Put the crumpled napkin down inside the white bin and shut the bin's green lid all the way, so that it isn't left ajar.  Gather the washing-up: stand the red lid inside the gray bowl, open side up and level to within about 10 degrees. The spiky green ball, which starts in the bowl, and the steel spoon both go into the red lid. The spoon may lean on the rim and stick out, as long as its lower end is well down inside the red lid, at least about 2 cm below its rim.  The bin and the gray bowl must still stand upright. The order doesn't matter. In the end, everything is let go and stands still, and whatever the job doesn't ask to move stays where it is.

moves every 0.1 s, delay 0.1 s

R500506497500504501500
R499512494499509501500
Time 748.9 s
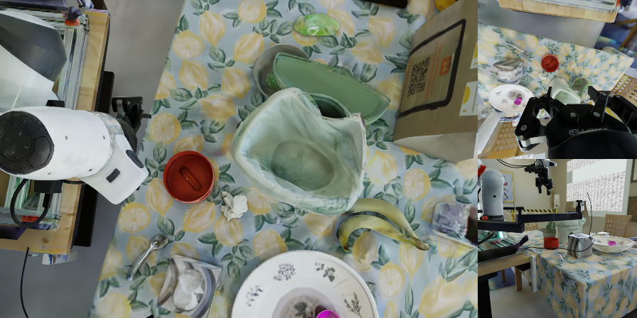C583 R460726283522596517504482598088e335642315

R499525487499519502495
R498537481497528503495
R496551473496538505492
R495561468495545506495
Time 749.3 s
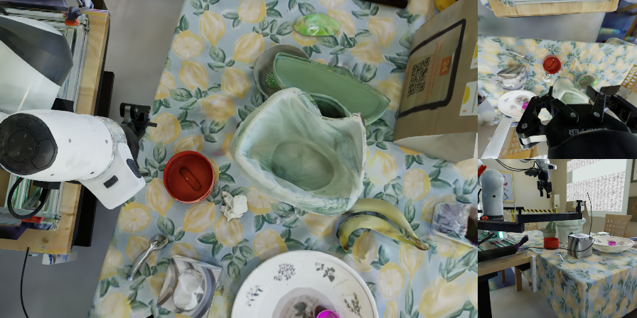C583 R460733280523596513522482596083e338640316

R494568465495550507491
R494571463495552507494
R494572463496552508492
R494572463496552508495
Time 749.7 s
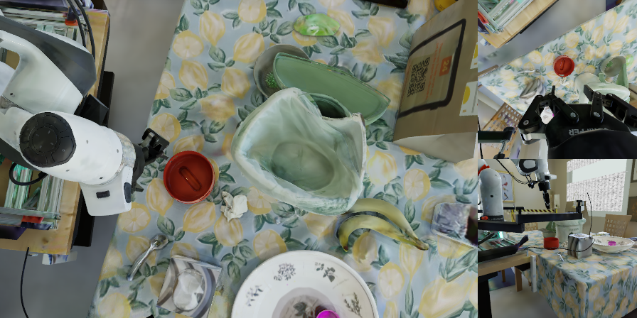C583 R458754270520598496571488570071e356633321

R495572462496552508491
R496573463497553507494
R497573462498549506493
R499573461499546505500
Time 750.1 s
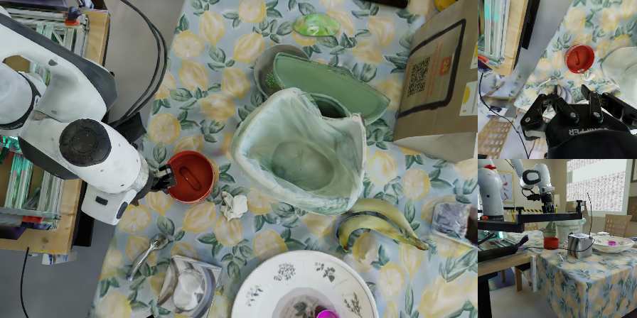C583 R455771262509598484595496531062e378628316

R500571460501532502500e571521398
R501571458502521500500e558530392
R500567459502513499500e548535399
R498563461503508499500e542538411
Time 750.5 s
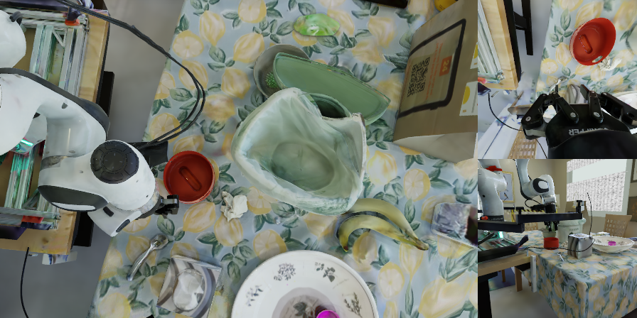C583 R452789251500598480600501503058e398632295

R498554467503505499500
R500542474502503499500
R504528482
R506518487
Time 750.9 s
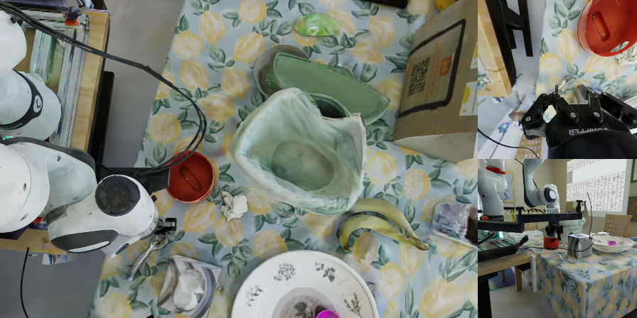C583 R449801243499598483600501499058e406639278

R506510490
R505506492
R504503494
R504502496
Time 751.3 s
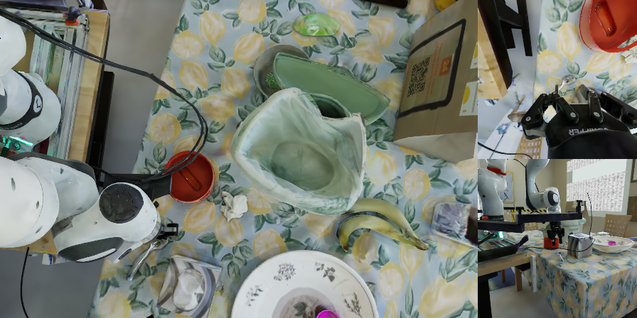C583 R450805241499598483600501499058e409642274

R504501497
R504500497
R503500497
R503500497
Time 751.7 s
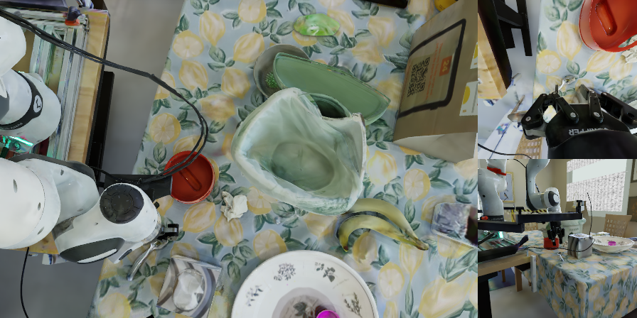C583 R450806241499598483600501499058e409643273

R503500497
R503500497
R503500497
R503500497
R502500498
hold
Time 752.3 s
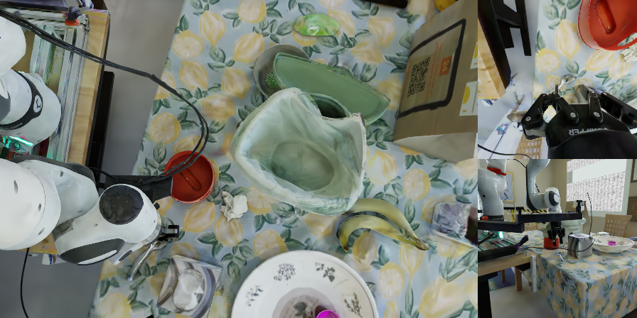C583 R450805240500598482600500498058e409643273

hold
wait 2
R500505499
R501511498
R502521497
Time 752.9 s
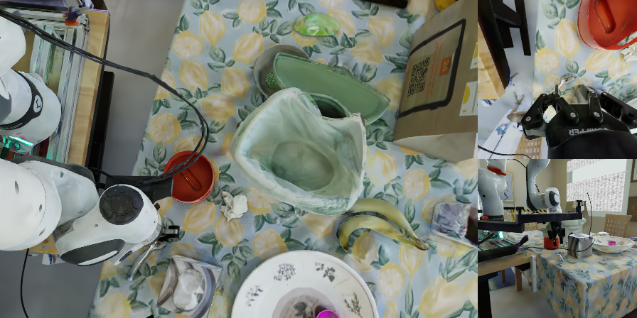C583 R450806240500598482600500498058e411644272

R503529495
R504533494
R505534494
R505530494
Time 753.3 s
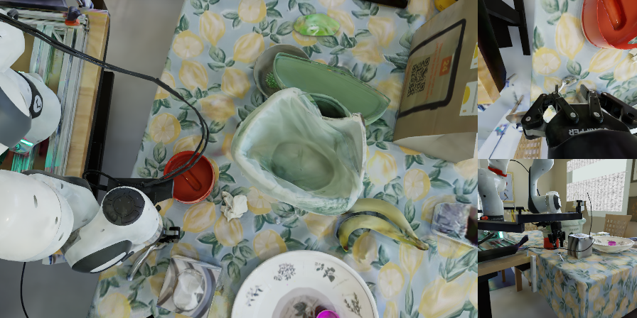C583 R450812239500598482600500499058e414648269

R505525495
R505519496
R504513497
R504509498
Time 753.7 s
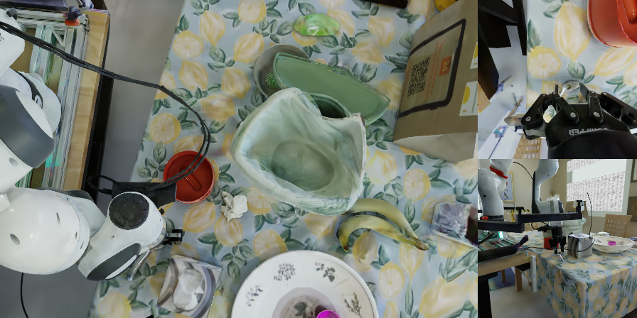C583 R451819238499598482600500498058e418655264

R504506498
R503503499
R503501499
R503500500
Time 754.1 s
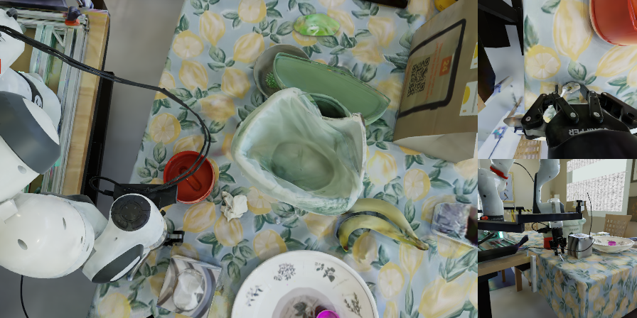C583 R451822237499598482600500498058e420657263

R503499500
R502499501
R502499501
R502499501
R502499501
R502499501
R502499501
R502499500
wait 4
R501499500501500500460
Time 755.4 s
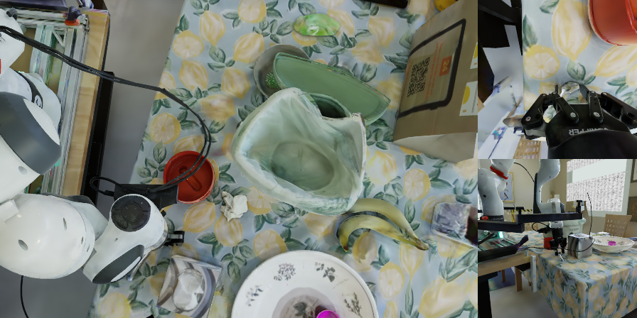C583 R451821237500598482600500498058e420657263

R501500500501500500460
R500500500500500500460
R499500500500500500460
R499500500500500500460
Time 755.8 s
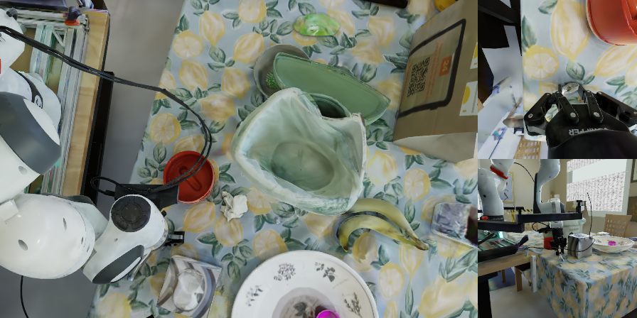C583 R452821237500598482600499498045e420657263

R499500500500500500460
hold
hold
hold
hold
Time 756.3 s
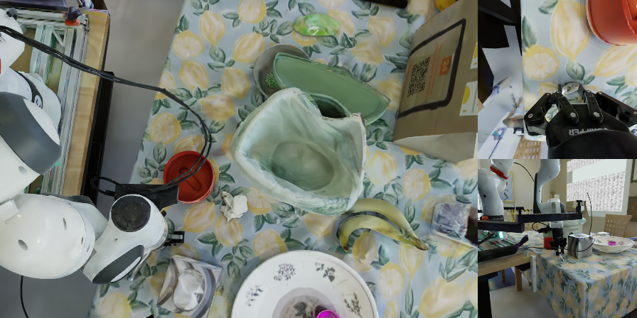C583 R452821237500598482600499498045e420657263

R500493502
R500486504
R501471509
R502455514
R504439525501494501490
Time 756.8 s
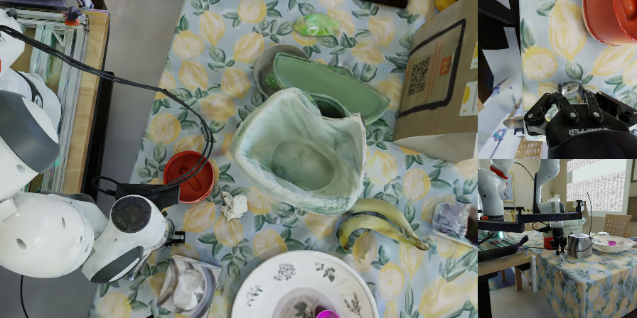C583 R453820238501599483600499497045e418655264

R504428535501488502490
R502423548503480503490
R496422555503475506490
R485431567504471507490e451445600
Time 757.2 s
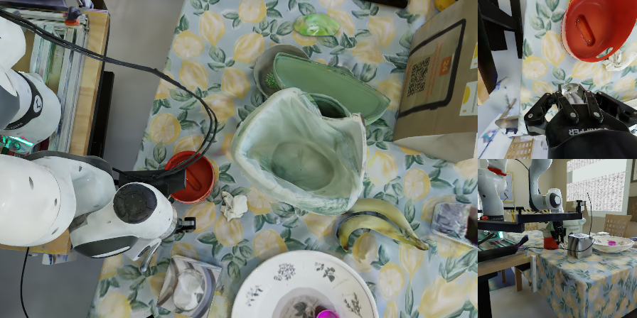C583 R463801249506599489599495509045e410642277

R476440577504468508490e457454617
R476450587505465508490e460464621
R480455596505462508490e456472618
R489459595510463504490e457480600
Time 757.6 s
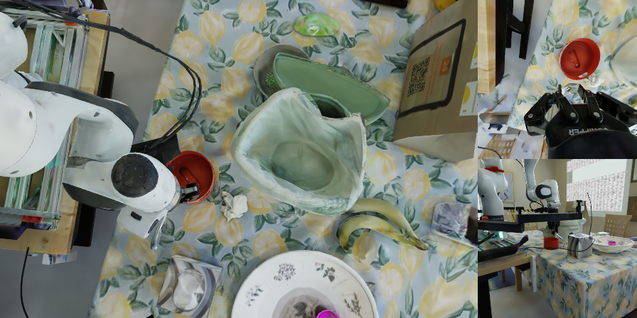C583 R464790263505600494596497528045e402633293

R498462591515465501490e458486579
R502467573527473493490e466491545
R505474553538482487490
R506481532544490484490
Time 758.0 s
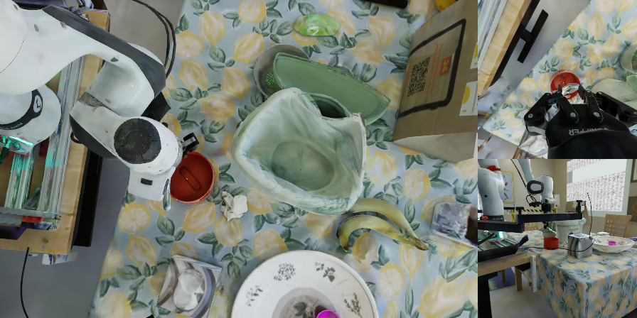C583 R464782288505599514584488552045e396629310

R510486520547494482490
R521488518536496485490
R530490522524497489490
R532495526514498494490
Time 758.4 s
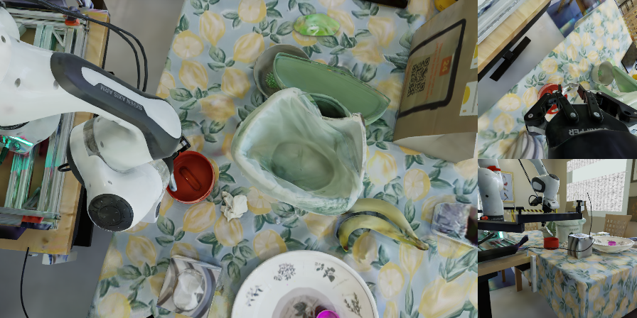C583 R466778291516586548580460545045e396629306

R530498529509497496490
R522501524506498497490
R515504518505498497490
R509505512504499498490
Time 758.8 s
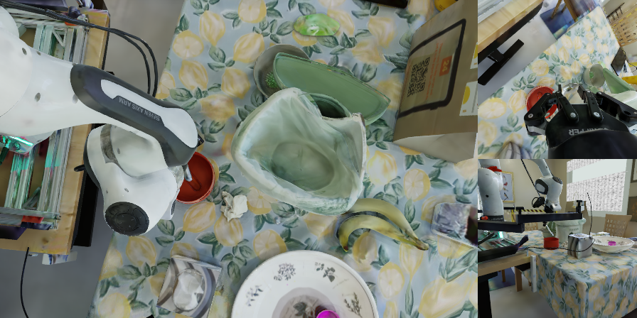C583 R472778296517584552578457544045e401630303

R506505508504499498490
R506503507503499497490
R506501506503500497490
R506500506502500497490
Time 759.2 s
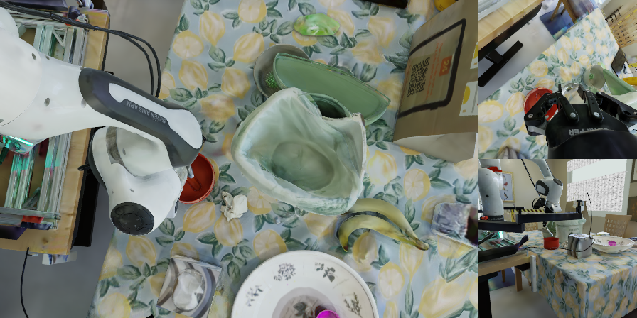C583 R473780297516583554578456544045e403631301

R505499505502500497490
R505499505502499497490
R505499505502499497490
R505499505502499497490
R504499505502500497490
R504499505502500497490
R503499505
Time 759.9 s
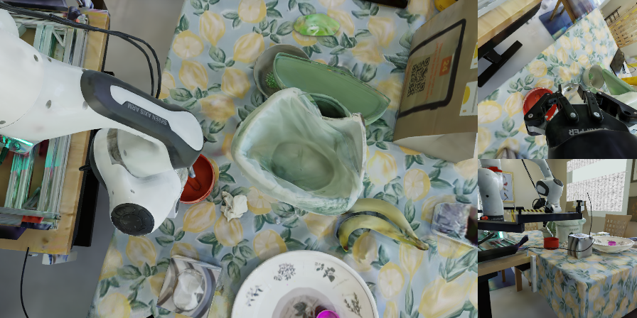C583 R473780297517582554578455544045e403631301

R502499505
R502499505
R502499504
R501499504
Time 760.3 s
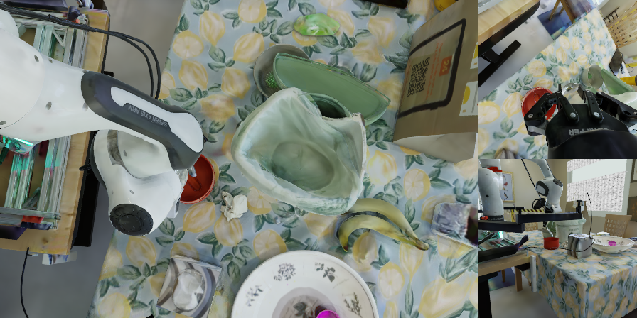C583 R473780297518582554578454543045e403631301

R501499504
R501499504
R501499504
R501499504
R501499504
R500499504
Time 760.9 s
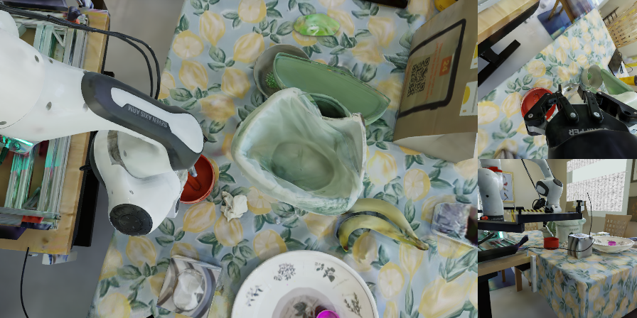C583 R474780297519582555577454543045e403631301

R500499503
R500499502
hold
hold
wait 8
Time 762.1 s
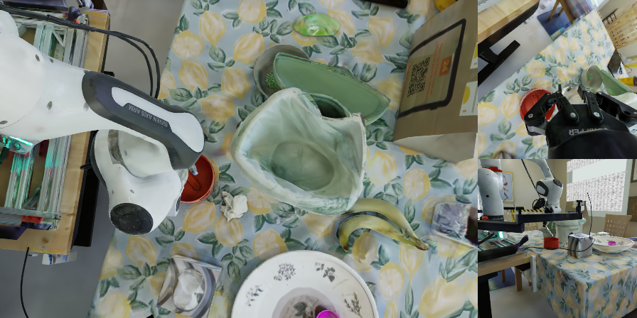C583 R474780298518581555577453543045e404632300

hold
R500506498
R499513497
R499522494
R499531489
R500535482
R500537477
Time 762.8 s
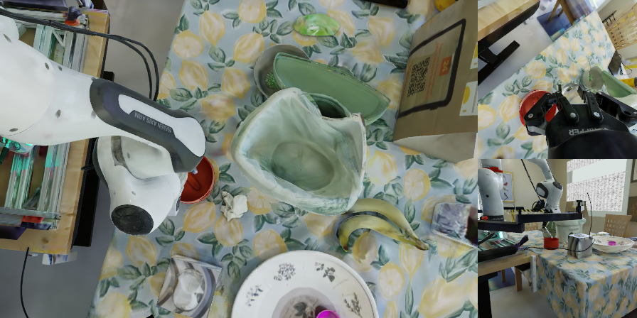C583 R473785298518581556577452543044e407633297

R500534476
R500531476
R501525479
R501520482
